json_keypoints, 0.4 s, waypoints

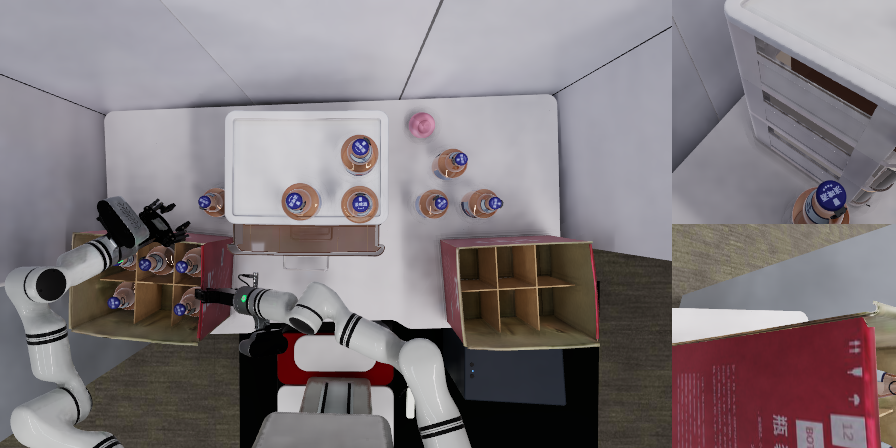R 309 262 255, 1 76 -64, 5 64 76, 22. L 476 311 292, 31 -39 -86, -78 -63 1, 44. Camera 483 -62 1400, -2 3 -100, -2 -100 -3
{"right": {"points": [308.2, 170.1, 332.3, 308.4, 248.2, 238.8, 310.6, 275.5, 271.1]}, "left": {"points": [438.0, 358.6, 396.1, 450.5, 291.1, 292.6, 500.5, 331.8, 292.2]}}

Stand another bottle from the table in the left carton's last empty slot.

{"right": {"points": [308.3, 170.2, 332.1, 309.0, 255.5, 247.1, 310.0, 268.4, 262.3]}, "left": {"points": [469.0, 319.3, 315.3, 477.8, 248.8, 211.7, 535.2, 295.6, 211.3]}}
